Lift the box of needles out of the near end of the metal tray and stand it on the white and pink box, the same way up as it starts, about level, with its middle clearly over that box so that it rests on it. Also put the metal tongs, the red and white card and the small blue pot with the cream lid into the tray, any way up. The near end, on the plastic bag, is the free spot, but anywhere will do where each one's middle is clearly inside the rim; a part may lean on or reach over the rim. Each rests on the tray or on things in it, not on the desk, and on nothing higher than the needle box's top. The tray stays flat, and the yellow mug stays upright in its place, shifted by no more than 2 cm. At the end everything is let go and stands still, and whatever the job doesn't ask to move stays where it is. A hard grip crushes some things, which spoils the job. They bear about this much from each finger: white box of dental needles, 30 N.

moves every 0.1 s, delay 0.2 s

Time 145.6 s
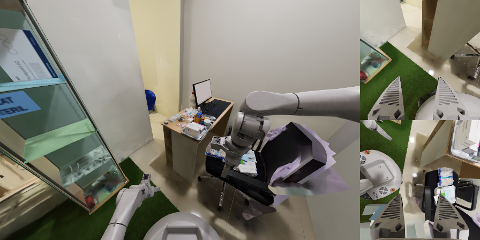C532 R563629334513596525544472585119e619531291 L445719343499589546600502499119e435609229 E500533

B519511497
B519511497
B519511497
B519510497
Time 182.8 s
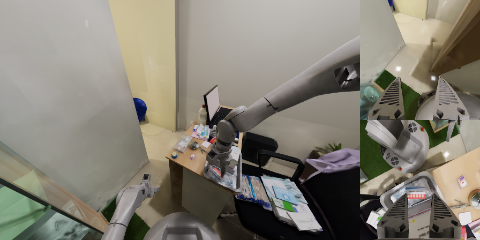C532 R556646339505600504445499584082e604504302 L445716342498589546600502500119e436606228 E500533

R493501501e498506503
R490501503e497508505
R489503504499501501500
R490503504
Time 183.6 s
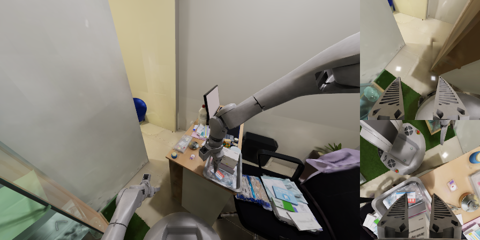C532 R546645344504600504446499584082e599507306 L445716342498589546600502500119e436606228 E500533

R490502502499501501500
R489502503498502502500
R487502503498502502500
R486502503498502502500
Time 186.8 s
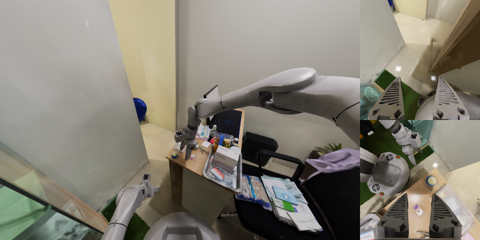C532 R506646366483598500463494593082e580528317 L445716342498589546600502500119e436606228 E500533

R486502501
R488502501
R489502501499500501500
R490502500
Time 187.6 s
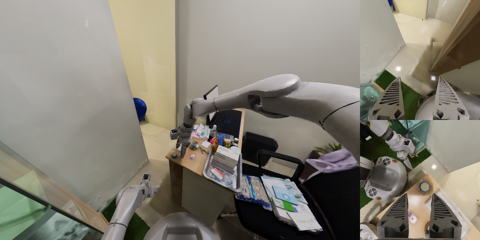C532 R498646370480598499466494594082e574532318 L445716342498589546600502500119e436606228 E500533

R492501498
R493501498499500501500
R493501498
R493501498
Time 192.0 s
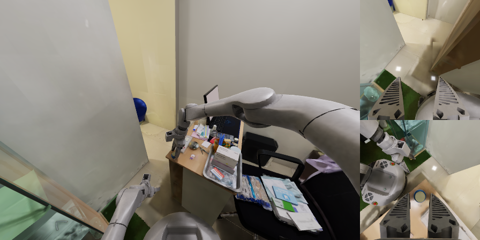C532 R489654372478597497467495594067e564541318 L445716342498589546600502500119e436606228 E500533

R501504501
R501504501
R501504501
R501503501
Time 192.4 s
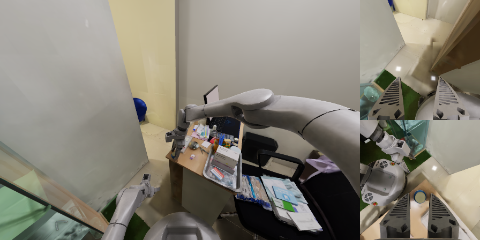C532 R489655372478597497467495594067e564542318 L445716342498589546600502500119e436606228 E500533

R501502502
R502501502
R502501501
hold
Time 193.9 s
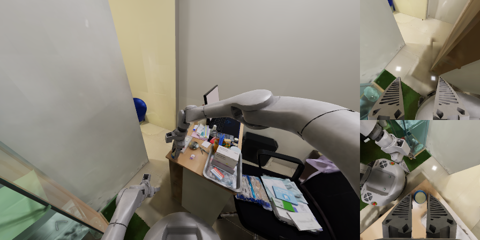C532 R489656372478598498466495594051e563542318 L445716342498589546600502500119e436606228 E500533

R500500500500500500494
R499500499500500500494
R499500499500500500494
R500500499500500500495
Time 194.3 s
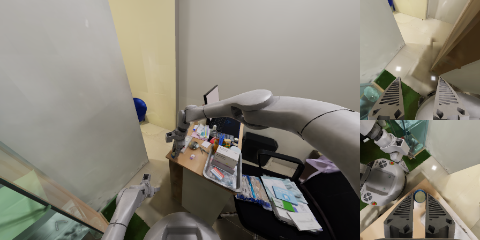C532 R489656372478598498467495594042e563542318 L445716342498589546600502500119e436606228 E500533

R500500499500500500495
R500485500500500500507
R500470500
R504466500
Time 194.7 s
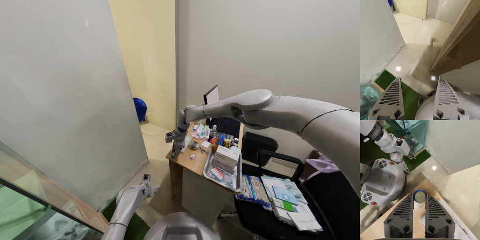C532 R489655372478598498466495594042e564541318 L445716342498589546600502500119e436606228 E500533

R508471498
R512483496
R513491495
R514496494
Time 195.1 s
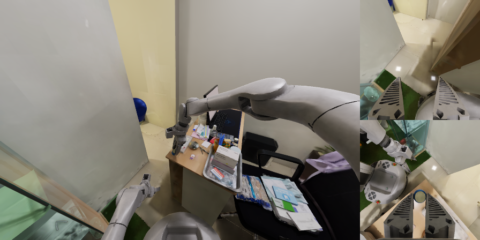C532 R491645370478598498466495594042e568534319 L445716342498589546600502500119e436606228 E500533

R515497494
R513497495
R513498495e517499497
R514499494e517500496
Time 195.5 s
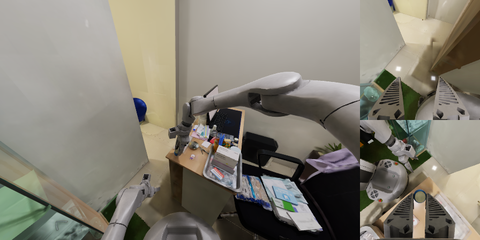C532 R496643368478598498466495594042e574530318 L445716342498589546600502500119e436606228 E500533

R515500493
R514500494
R515499495
R515499495
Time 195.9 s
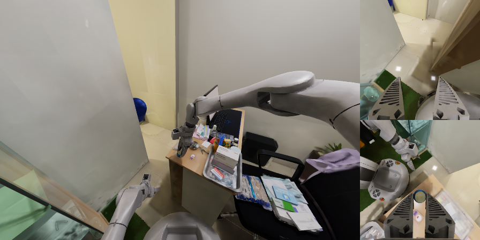C532 R501643364478598497467495594042e580529317 L445716342498589546600502500119e436606228 E500533

R515499495
R514499496
R514500496501502500500
R514500496501504500500
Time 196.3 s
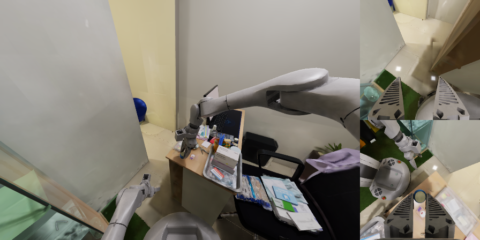C532 R506643361478598497467495594042e586528315 L445716342498589546600502500119e436606228 E500533

R515499494500504500500
R514499494500504499500
R514499494500504499500
R514499493500504500500e514502493
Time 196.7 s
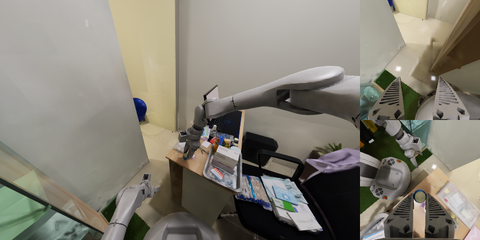C532 R511643359478598499471495595042e591527313 L445716342498589546600502500119e436606228 E500533

R511500496500504500500e512504494
R511500496500505500500
R512501494500506500500
R513500493500507500500
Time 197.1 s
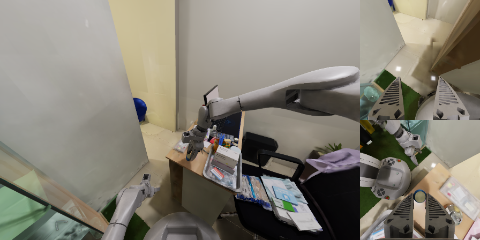C532 R516642357479598500476495597042e595526311 L445716342498589546600502500119e436606228 E500533

R513499494500507499500
R513498494500507499500
R510498496500506500500
R511498496500506500500
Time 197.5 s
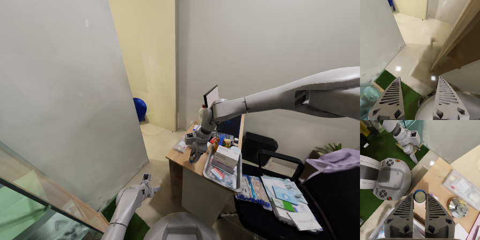C532 R521643354480598501485496599042e600527309 L445716342498589546600502500119e436606228 E500533

R512498495500507500500
R513499494500507499500
R513499494500507499500
R513498494500507500500
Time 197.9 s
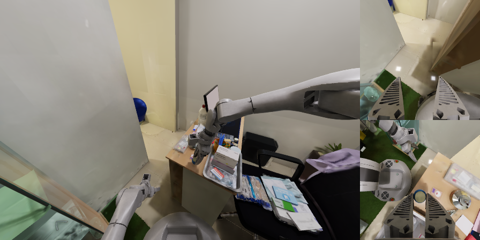C532 R526643351481598502494496600042e603527306 L445716342498589546600502500119e436606228 E500533

R511498496500506500500
R511498496501506500500
R511499495501506500500e510507491
R513499494500507499500e510508491
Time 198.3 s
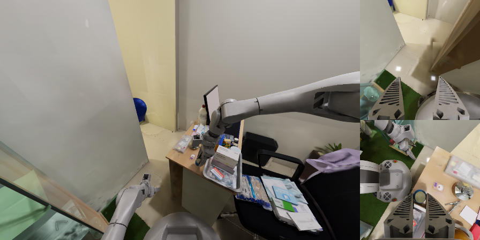C532 R531643349482598504503497600042e607527304 L445716342498589546600502500119e436606228 E500533

R514502491499508499500
R514502491499507499500
R512501493500506500500
R511500494500506500500
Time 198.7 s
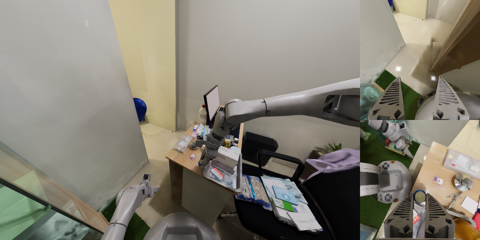C532 R536642346483598506513496599042e611529300 L445716342498589546600502500119e436606228 E500533

R512500493499507500500
R513500493500507499500
R514500493500507499500
R514500492500507500500
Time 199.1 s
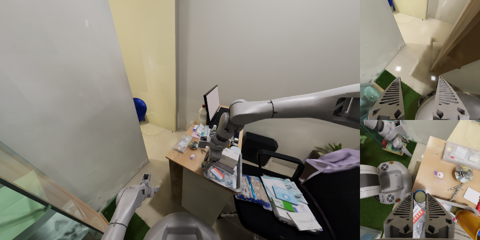C532 R540642344484598507522497598042e614530297 L445716342498589546600502500119e436606228 E500533

R511500494500506500500
R511501494500506500500e506496493
R512500494500506499500e506495493
R511497497501507500500
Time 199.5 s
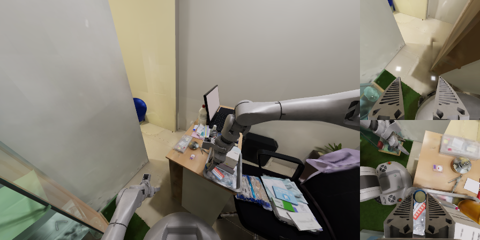C532 R546643340486599508531497595042e617531293 L445716342498589546600502500119e436606228 E500533

R513498496500507500500
R514499494500507499500
R511499495500506499500
R511499495500506500500
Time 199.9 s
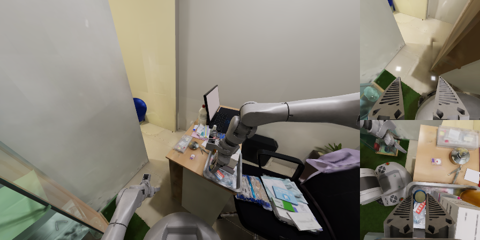C532 R550643338487599509540497592042e620531290 L445716342498589546600502500119e436606228 E500533

R513500494500506500500e507494490
R514500493500507499500e507493490
R510495499501507500500
R511497498501507500500
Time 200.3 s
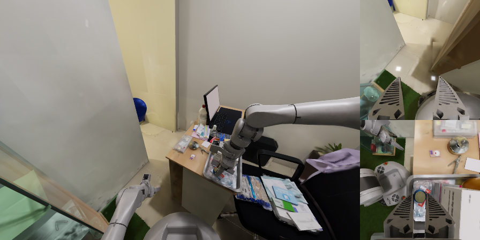C532 R556644334489599508548498588042e622531286 L445716342498589546600502500119e436606228 E500533

R511500495500506500500
R512500494500504500500
R513500493500503500500e506495488
R514499494500503499500e506494487
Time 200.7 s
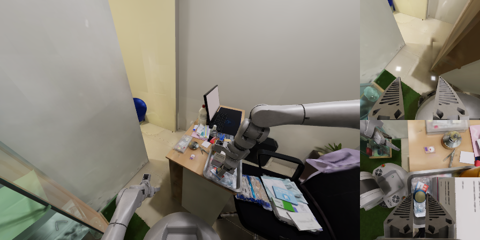C532 R560643333490599510555497583042e625530282 L445716342498589546600502500119e436606228 E500533

R510494501502503500500
R511497497501503500500
R513500494501503500500
R512500495
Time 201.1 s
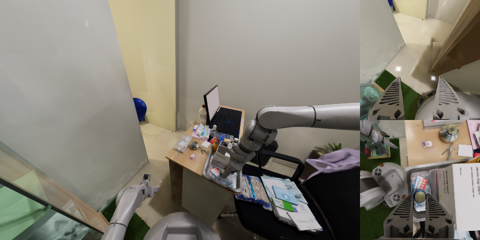C532 R565643330491599510558497581042e627530277 L445716342498589546600502500119e436606228 E500533

R511501495e504493489
R509502495e503491492
R505494508
R504498504
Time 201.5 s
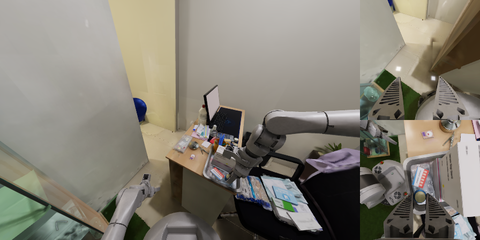C532 R570645325492599509560498580042e629530271 L445716342498589546600502500119e436606228 E500533

R505501498
R505502497e501494496
R504501498e500490499
R500497509
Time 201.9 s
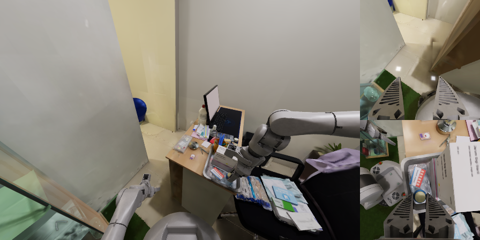C532 R572645325492599510560497580042e630529268 L445716342498589546600502500119e436606228 E500533

R500500508
R500503503
R500504501e499491505
R500505500e498488506
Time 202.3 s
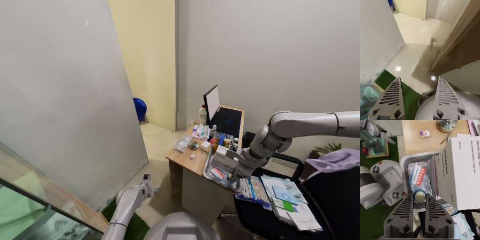C532 R573645325491599511560496580042e630527268 L445716342498589546600502500119e436606228 E500533

R500499508
R500500507
R500502503
R500503502
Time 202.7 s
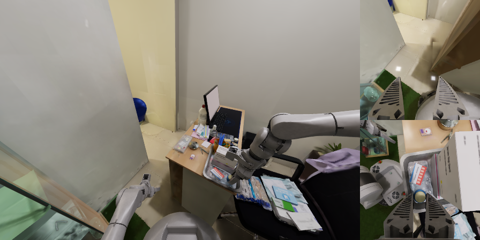C532 R573647325491599511560497580042e630524269 L445716342498589546600502500119e436606228 E500533

R500503501e498494505
R500503501e498494505
R500500506
R500502504
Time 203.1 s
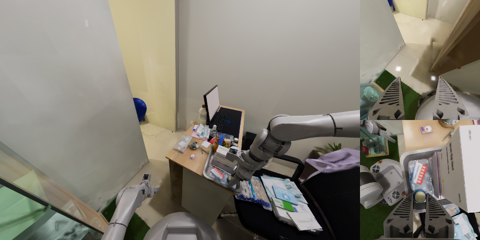C532 R574648324491599510560497580042e630523269 L445716342498589546600502500119e436606228 E500533

R500503502
R500503501
R501503501
R501503502
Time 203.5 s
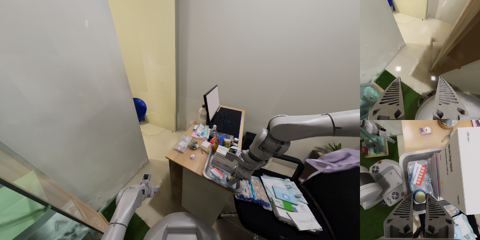C532 R573649325491599511560497580042e630523270 L445716342498589546600502500119e436606228 E500533

R500502502
hold
hold
hold
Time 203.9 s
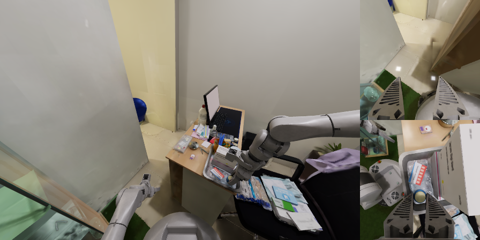C532 R574650325491599511560497580042e630523270 L445716342498589546600502500119e436606228 E500533

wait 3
R501500501500501500514
R500500501500501500514
R499500499500500500510
hold
hold
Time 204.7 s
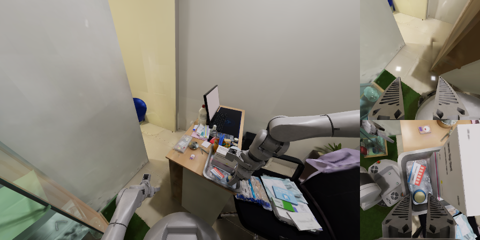C532 R574650326492599511561496579053e630523270 L445716342498589546600502500119e436606228 E500533

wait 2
R499489500
R498479501
R494481504
R490487507
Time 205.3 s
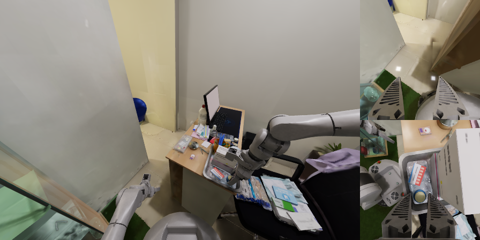C532 R574647325492599511560496580054e629522270 L445716342498589546600502500119e436606228 E500533

R490492507
R494496504
R493499504
R489500506
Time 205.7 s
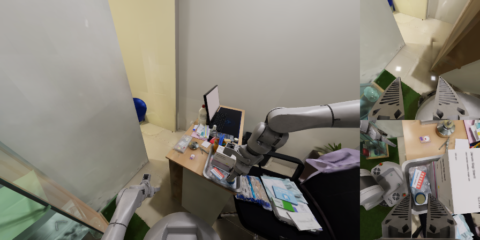C532 R570642327491599511560496580054e628519273 L445716342498589546600502500119e436606228 E500533

R487501508
R487502507
R487501506
R487501507
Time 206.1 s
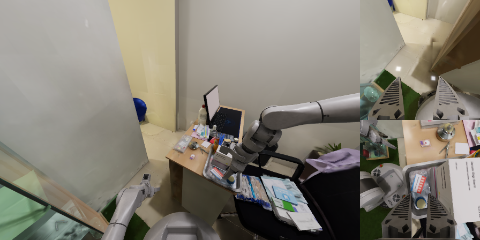C532 R566642330491599511560496580054e626518278 L445716342498589546600502500119e436606228 E500533

R488501507
R488501507
R487501507499501500500
R486501508
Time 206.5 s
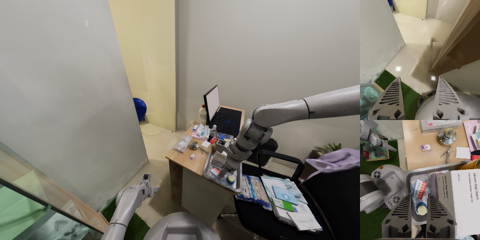C532 R561642333491599511560496580054e623516285 L445716342498589546600502500119e436606228 E500533

R487502508500502500500
R487501507
R486501507
R486501508500501500500
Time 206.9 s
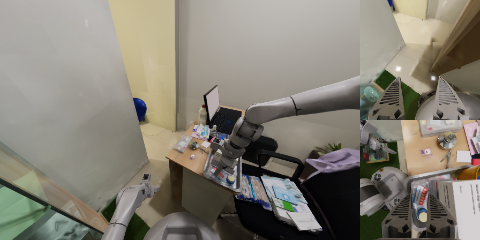C532 R555642336492599511562497578054e619515290 L445716342498589546600502500119e436606228 E500533

R489501506
R490501507500501500500
R489501509500502501500
R488501510e492505510
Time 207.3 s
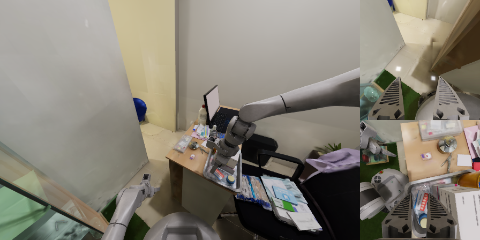C532 R551642338492599511563497578054e615515295 L445716342498589546600502500119e436606228 E500533

R488501510500502500500
R489502508
R489502508499501500500
R489501509
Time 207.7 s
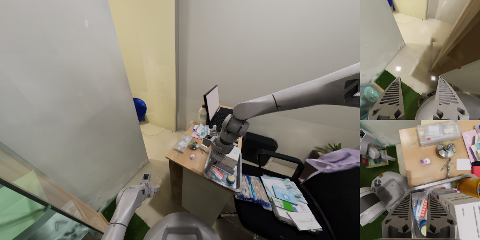C532 R546642342491599512565497576054e612516298 L445716342498589546600502500119e436606228 E500533

R490501510499502500500
R491501512
R493501513500502501500e492506507
R493501512e493507506
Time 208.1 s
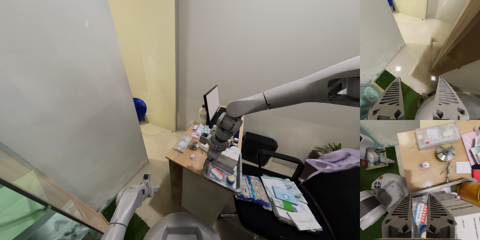C532 R543643347492599511567497575054e607516302 L445716342498589546600502500119e436606228 E500533

R494502510499502500500
R494502511
R495502507
R498501507499501500500
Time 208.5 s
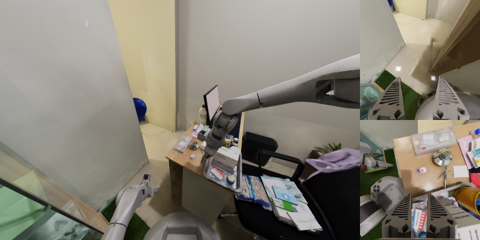C532 R540643352491599512569497573054e604517305 L445716342498589546600502500119e436606228 E500533

R499501510
R499501513499502501500
R500501514
R500501514500502500500
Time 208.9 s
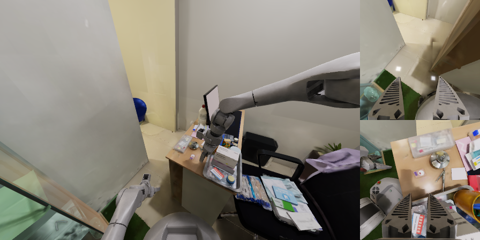C532 R539643357491599511570498572054e602518307 L445716342498589546600502500119e436606228 E500533

R499501514
R499502513499501500500
R499501508
R501501508499501500500
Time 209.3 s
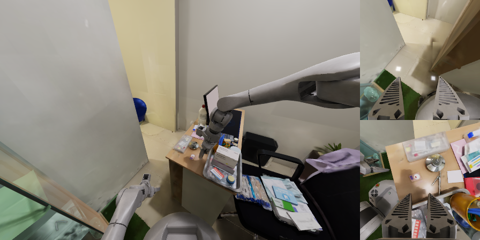C532 R540644363491599512572498570054e599519309 L445716342498589546600502500119e436606228 E500533

R501501511e497508503
R502501514500502500500e496509503
R503503511
R502502511499502500500
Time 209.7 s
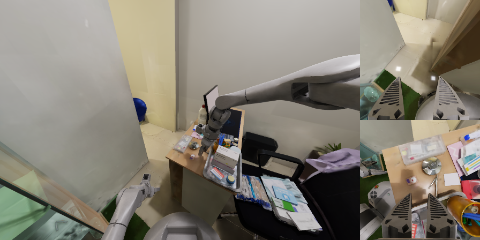C532 R540644368491599512572498569054e597521310 L445716342498589546600502500119e436606228 E500533

R501501513
R501502513499501501500
R501501510
R502501510500502500500
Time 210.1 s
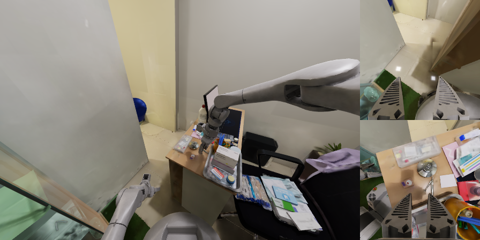C532 R541644373491599511574499567054e594523312 L445716342498589546600502500119e436606228 E500533

R501501512
R501501513499502500500
R501501513
R501502513500501500500
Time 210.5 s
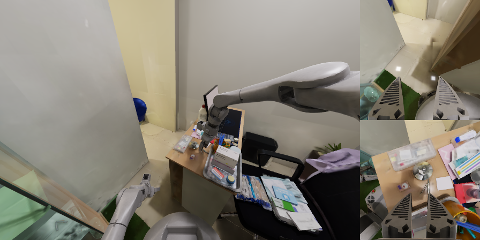C532 R542645378491599512576499565054e591524313 L445716342498589546600502500119e436606228 E500533

R501502512500501500500
R500501511499502501500
R500501507
R501504506
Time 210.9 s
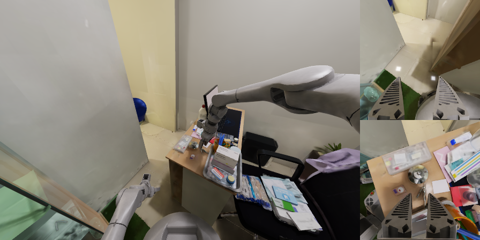C532 R543645384491599512577499564054e588526315 L445716342498589546600502500119e436606228 E500533

R501505505
R501506505
R501506505
R500506504
